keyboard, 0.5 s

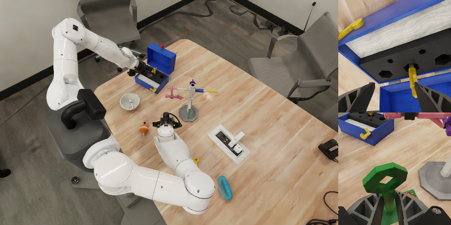R -20 1023 567, -1 61 79, 100 2 0, 14. L -132 1017 920, 49 82 30, -52 0 86, 49. Camera 1146, 0 86 51, 100 0 0

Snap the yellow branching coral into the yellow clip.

R> x7 L> a3 f1 w19 q3
